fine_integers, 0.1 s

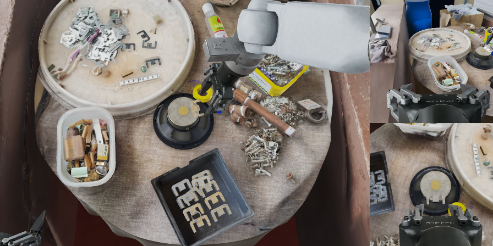R 535 -58 86, -4 34 -94, 100 10 0, 54. L 304 335 195, 79 -23 -57, -29 -96 -1, 102. Camera 98 35 1024, 38 -4 -92, -10 -99 0
53499,-5829,8572,-19207,-21207,-3376,5441,30411,33455,19460,26467,-3961,13809,10180

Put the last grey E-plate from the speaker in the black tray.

53456,-5425,7567,-19130,-21278,-3377,5453,30410,33455,19460,26467,-3961,13809,10180
